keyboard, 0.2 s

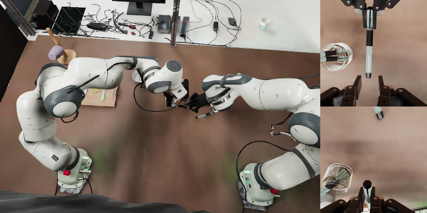R 170 1044 498, -64 77 7, -10 0 -99, 13. L 60 1004 504, 0 100 0, -5 0 -100, 32. Camera 1168, 1 90 43, 100 -1 0

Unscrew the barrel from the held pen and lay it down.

R> a9 r4 s2 x13 L> x1
